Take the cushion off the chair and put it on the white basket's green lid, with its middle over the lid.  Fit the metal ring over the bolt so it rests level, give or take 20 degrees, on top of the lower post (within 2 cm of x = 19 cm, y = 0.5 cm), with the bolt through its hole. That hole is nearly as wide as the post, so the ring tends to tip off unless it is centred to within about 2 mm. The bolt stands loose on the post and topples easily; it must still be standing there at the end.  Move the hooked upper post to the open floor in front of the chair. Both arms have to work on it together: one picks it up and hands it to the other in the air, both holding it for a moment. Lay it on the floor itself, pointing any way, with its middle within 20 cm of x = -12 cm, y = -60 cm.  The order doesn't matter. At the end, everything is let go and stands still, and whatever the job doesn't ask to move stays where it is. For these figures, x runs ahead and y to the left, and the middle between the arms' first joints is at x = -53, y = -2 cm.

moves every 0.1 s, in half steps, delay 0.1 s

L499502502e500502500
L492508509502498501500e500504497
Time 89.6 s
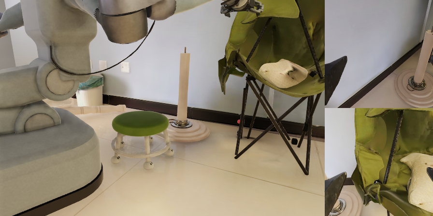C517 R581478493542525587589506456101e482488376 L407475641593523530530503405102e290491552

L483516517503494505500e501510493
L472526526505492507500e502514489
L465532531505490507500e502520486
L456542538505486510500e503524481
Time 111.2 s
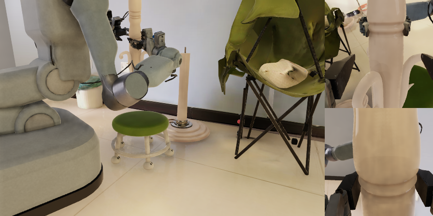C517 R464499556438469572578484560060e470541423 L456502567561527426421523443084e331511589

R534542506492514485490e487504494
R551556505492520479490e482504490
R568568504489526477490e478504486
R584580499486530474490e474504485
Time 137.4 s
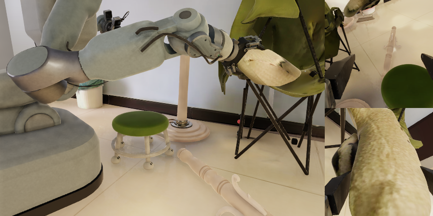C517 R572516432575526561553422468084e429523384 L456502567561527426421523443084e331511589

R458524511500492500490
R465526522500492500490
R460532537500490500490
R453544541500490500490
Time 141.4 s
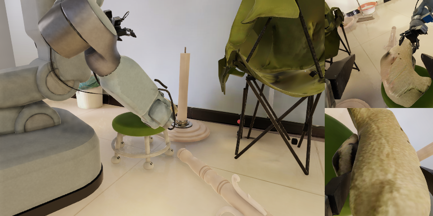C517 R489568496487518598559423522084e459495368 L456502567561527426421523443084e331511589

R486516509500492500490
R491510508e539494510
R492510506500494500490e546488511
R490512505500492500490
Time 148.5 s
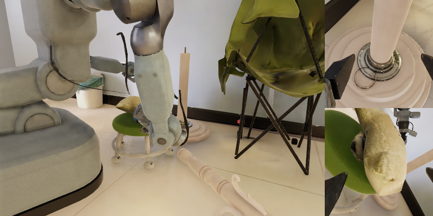C517 R490574478478516596558422526100e489479378 L508596612581558492499488401084e369529584

L488622526517484529500e550504488
L486586519516490522500e538502490
L489550512509496514500e522500496
L495520509503498505500e511500499
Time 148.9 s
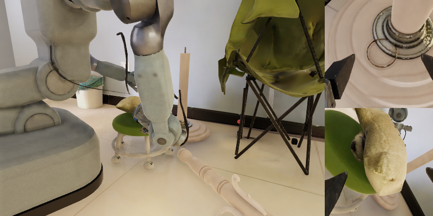C517 R490574478478516596558422526100e489479378 L506617616569572507510500400084e378530582

L498504506
hold
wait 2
L516522503
L530544505
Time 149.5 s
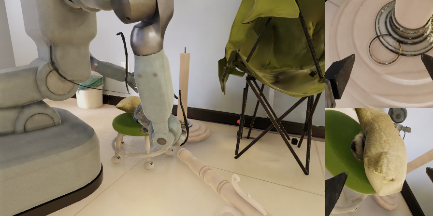C517 R490574478478516596558422526100e489479378 L506619617568573508510501401084e380530581

L519538503
L506538508
L511536509
L516538500
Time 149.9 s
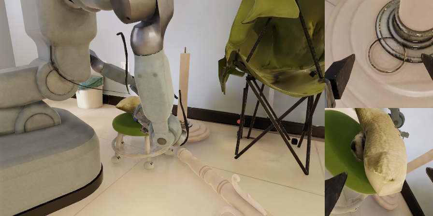C517 R490574478478516596558422526100e489479378 L511626617568573508510501401084e389530579

L508532507
L502528510
L500520506
L499516502
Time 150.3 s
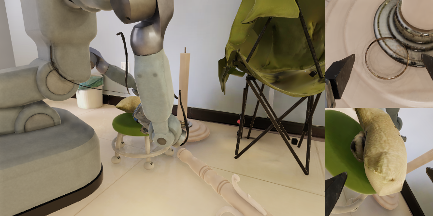C517 R490574478478516596558422526100e489479378 L513631618568573508510501401084e396529576

L499516502
L500516500
L500516500
L497518500
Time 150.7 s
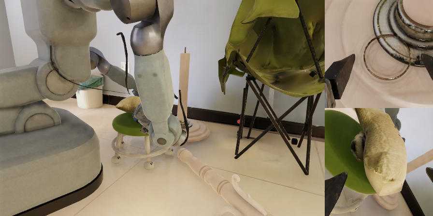C517 R490574478478516596558422526100e489479378 L514634618568573508511501401084e399529575

L496512502
L496506502500500503495
L499500502502500501495
L500500500502500501495
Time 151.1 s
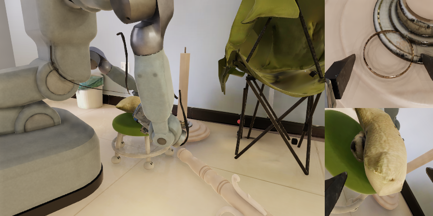C517 R490574478478516596558422526100e489479378 L513635618568573508511501401082e401529574

L501500498500502500495
L500502500500502500495
L499502502500500500495
L498502499500500500495
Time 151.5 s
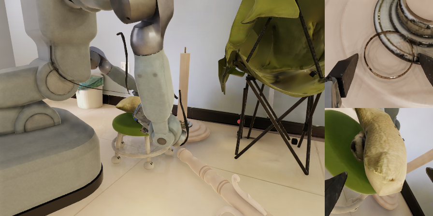C517 R490574478478516596558422526100e489479378 L513635618568573508510501401075e402529574

L500500497500500500495
L500500497500500500495
L500500500500500500495
L499502502500500500495
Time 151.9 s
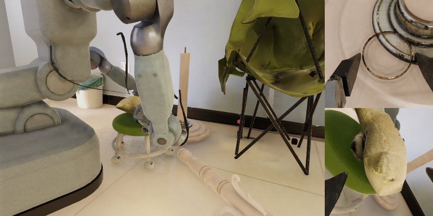C517 R490574478478516596558422526100e489479378 L514635618568573508510501401069e401529574

L499502502500500500495
L497502500500500500495
L497502500500500500495
L497502500500500500495
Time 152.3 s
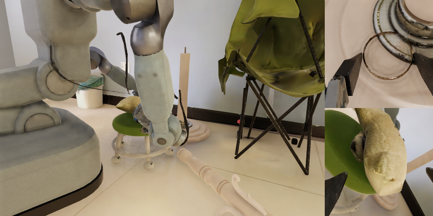C517 R490574478478516596558422526100e489479378 L514635618568573508510501401066e402529574

L497502500500500500508
hold
hold
hold
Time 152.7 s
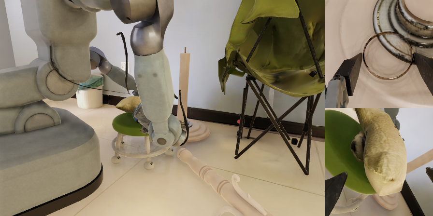C517 R490574478478516596558422526100e489479378 L514635618568573508510501401066e400529575

L489482504
L479462506
L478428507501498498500
L483406498
L495388493498500496500
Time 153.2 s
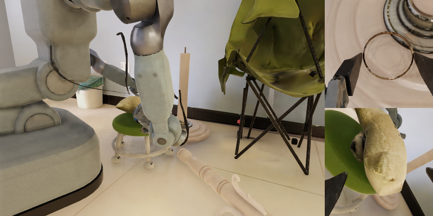C517 R490574478478516596558422526100e489479378 L507628620566575510512502401066e388530579

L502382494498498496500
L512374492
L511374491501498496500
L511374494
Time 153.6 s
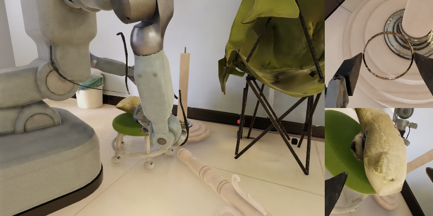C517 R490574478478516596558422526100e489479378 L505606621566574511515501401066e376527585

L512374492501498496500e478464540
L511374499e479420575
L508374499504500498500
L506378500
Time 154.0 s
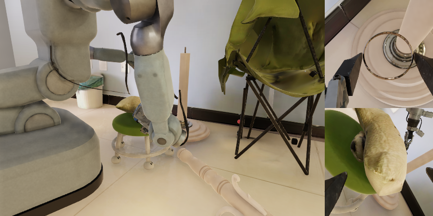C517 R490574478478516596558422526100e489479378 L505583621566574512518500402066e371517594

L508380494503500500500
L506380500
L505378497504500498500
L504380501504498498500
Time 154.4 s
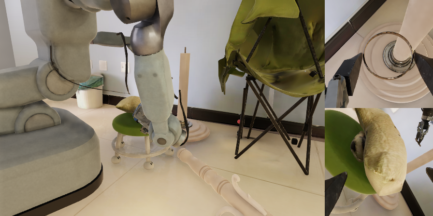C517 R490574478478516596558422526100e489479378 L505559620566574514520500402066e370496607

L504380498e504388532
L504380501503498500500e504384525
L503378505
L504380501503498500500
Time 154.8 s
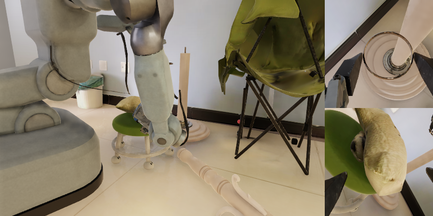C517 R490574478478516596558422526100e489479378 L506536620566574515522500403066e370475612

L503382503
L513386501504498498500
L522392496504496498500
L547418483
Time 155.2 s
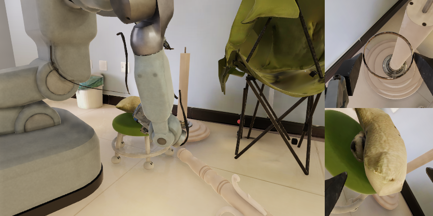C517 R490574478478516596558422526100e489479378 L507514619566574517525500403066e373456613

L564438482e566430483
L565476477e570446481
L557494486
L546508487
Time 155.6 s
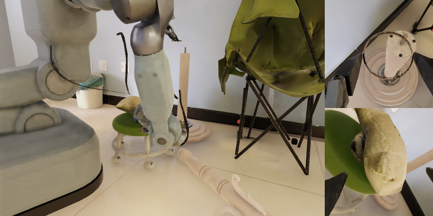C517 R490574478478516596558422526100e489479378 L519505614566573518525501403066e383444610

L527502494e532468485
L522502496e526460483
L523498499
L524502494
